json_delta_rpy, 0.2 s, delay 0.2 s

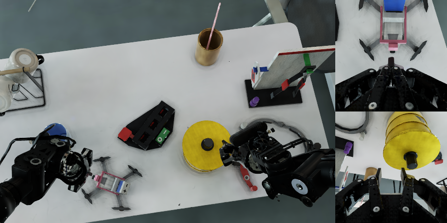R 356 -190 214, 48 18 -86, -34 94 0, 43. L 336 237 99, -4 -8 -100, -90 45 0, 0. Camera 184 16 1219, 27 -4 -96, -14 -99 0

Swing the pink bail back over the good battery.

{"right": {"position": {"x": -3.4, "y": -26.7, "z": -8.0}, "rotation": {"roll": 0.3, "pitch": 0.2, "yaw": -1.8}, "grip": 0.50}, "left": {"position": {"x": 1.8, "y": -0.9, "z": -12.2}, "rotation": {"roll": 0.1, "pitch": -0.2, "yaw": -0.2}}}
